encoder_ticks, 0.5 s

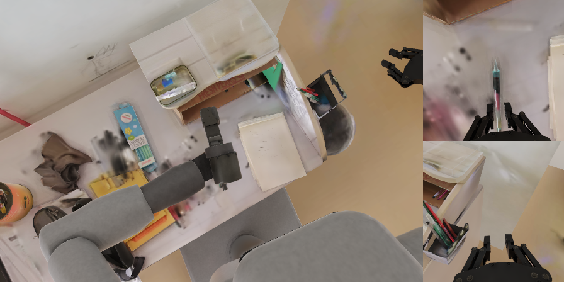R joints -4 108 -63 -100 75 -49 13, 349 -433 232, 80 43 -41, 53 -83 17, 23. L joints -53 22 94 -100 -129 14 76, 300 14 35, 17 -3 -99, -16 -99 0, 18. Camera 173 77 1058, 18 -7 -98, -37 -93 0
2001,3282,1329,914,2900,1496,2194,23,1446,2301,3123,909,575,2204,2907,18

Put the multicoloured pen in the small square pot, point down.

1997,3281,1348,888,2761,1519,2117,24,1434,2420,3079,821,522,2209,2880,24
